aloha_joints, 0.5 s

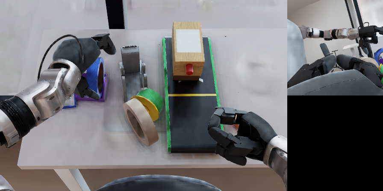R joints 3 -33 -5 -14 38 40 33, 230 -106 149, -12 96 25, 94 19 -28, 0, tips -9 76 121, -9 84 121, -47 34 57. L joints -59 55 -69 6 -13 24 12, 379 100 120, 4 -60 -80, 93 -26 24, 90, tips 35 24 119, 35 129 126, 51 33 44. Camera -14 10 694, 51 1 -86, 3 -100 0
[-1.023, 0.965, -1.207, 0.097, -0.227, 0.414, 0.202, 0.95, 0.035, 0.024, 0.119, 0.035, 0.129, 0.126, 0.051, 0.033, 0.044, 0.047, -0.570, -0.081, -0.245, 0.672, 0.691, 0.573, 0.00, -0.009, 0.076, 0.121, -0.009, 0.084, 0.121, -0.047, 0.034, 0.057]

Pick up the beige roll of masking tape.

[-1.149, 0.889, -1.272, 0.296, -0.221, -0.143, -0.243, 1.00, 0.035, 0.024, 0.119, 0.035, 0.129, 0.126, 0.051, 0.033, 0.044, 0.047, -0.570, -0.081, -0.245, 0.672, 0.691, 0.573, 0.00, -0.009, 0.075, 0.121, -0.009, 0.085, 0.121, -0.047, 0.034, 0.057]
